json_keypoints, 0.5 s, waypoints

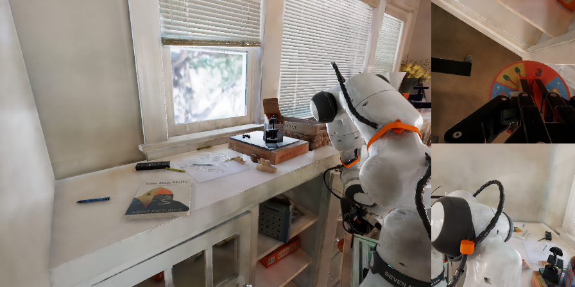R 88 -432 -373, 30 -5 -95, 15 -98 10, 12. Camera 136 528 332, 54 -79 -29, -83 -56 -2
{"arm": {"points": [51.5, -425.5, -259.0, 85.8, -416.2, -374.8, 90.5, -447.5, -371.5]}}

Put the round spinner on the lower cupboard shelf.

{"arm": {"points": [48.0, -421.1, -443.9, 90.1, -405.9, -555.7, 94.4, -425.4, -554.9]}}
